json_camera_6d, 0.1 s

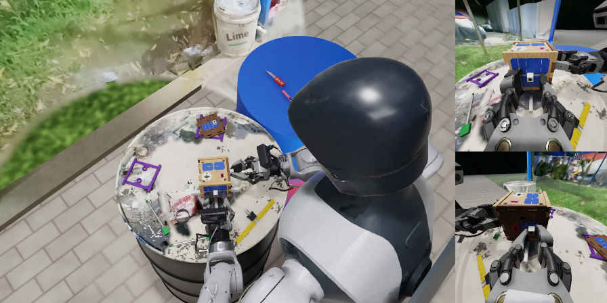R 16 65 1204, -99 11 -7, -13 -85 51, 12. L -34 132 1162, -10 -90 43, 99 -9 6, 32. Camera 1192, 0 -52 -86
{"right": {"position": [0.016, 0.065, 1.204], "rotation": [0.002, -0.514, -0.858, -0.129, -0.851, 0.509], "gripper": 0.012}, "left": {"position": [-0.034, 0.132, 1.162], "rotation": [0.015, -0.432, -0.902, 0.995, -0.086, 0.058], "gripper": 0.032}}

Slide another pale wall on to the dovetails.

{"right": {"position": [0.016, 0.065, 1.204], "rotation": [0.002, -0.513, -0.858, -0.129, -0.851, 0.509], "gripper": 0.026}, "left": {"position": [-0.034, 0.133, 1.162], "rotation": [0.016, -0.432, -0.902, 0.995, -0.083, 0.058], "gripper": 0.032}}
